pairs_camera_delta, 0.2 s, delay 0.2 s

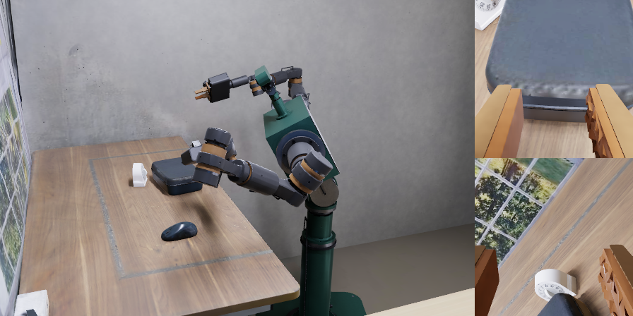R -180 -288 2266, -91 33 -24, -4 52 85, 32. L -164 7 1838, -45 21 87, 85 -18 49, 19. Base. Camera 807, 0 -94 -34

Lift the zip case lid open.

R: position x=-16 y=+30 z=-31 rotation rx=+10.0 ry=-7.2 rz=+4.4 grip=-2 | L: position x=+5 y=+11 z=+16 rotation rx=+0.7 ry=+0.9 rz=+0.5 grip=-4 | base forward=+0 left=+0 turn_left=+0.0
